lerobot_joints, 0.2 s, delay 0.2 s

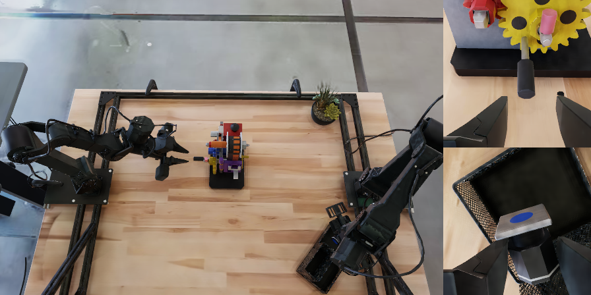R joints 53 81 53 -64 0 -148, -171 -327 93, 3 -3 -100, -93 -36 -2, 30. L joints 30 80 16 31 26 16, 94 144 72, -1 -87 -50, -100 1 0, 29. Camera -300 14 1030, 41 1 -91, 1 -100 0
{"right_j1.pos": 53.4, "right_j2.pos": 81.2, "right_j3.pos": 53.0, "right_j4.pos": -64.2, "right_j5.pos": 0.4, "right_j6.pos": -147.6, "right_grip.pos": 38, "left_j1.pos": 30.1, "left_j2.pos": 80.1, "left_j3.pos": 15.5, "left_j4.pos": 31.2, "left_j5.pos": 26.0, "left_j6.pos": 16.1, "left_grip.pos": 37}

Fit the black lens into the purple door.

{"right_j1.pos": 49.2, "right_j2.pos": 79.5, "right_j3.pos": 55.8, "right_j4.pos": -68.3, "right_j5.pos": 0.3, "right_j6.pos": -142.9, "right_grip.pos": 0, "left_j1.pos": 30.1, "left_j2.pos": 80.1, "left_j3.pos": 15.5, "left_j4.pos": 31.2, "left_j5.pos": 26.0, "left_j6.pos": 16.1, "left_grip.pos": 37}
